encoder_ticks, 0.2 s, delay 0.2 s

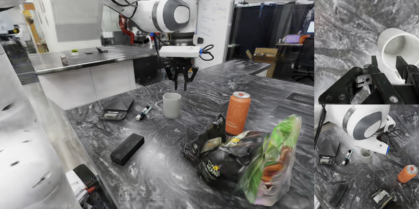R joints -5 -2 0 -113 0 112 -27, 547 -38 143, 0 0 -100, -36 93 0, 35. Camera 11 -383 385, 66 60 -45, 66 -75 -4
1996,2028,2052,760,2051,3318,1745,35

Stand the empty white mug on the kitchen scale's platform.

1995,2043,2055,714,2052,3379,1746,36
